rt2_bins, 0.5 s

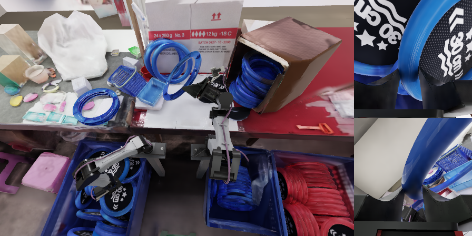R 188 -35 344, 43 86 27, 73 -15 -66, 35. L -158 469 -328, 7 33 -94, 71 65 28, 36. Camera -299 -40 866, 52 6 -85, 5 -100 -4

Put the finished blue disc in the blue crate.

0 128 128 128 128 128 128 255 128 129 118 128 128 128 255
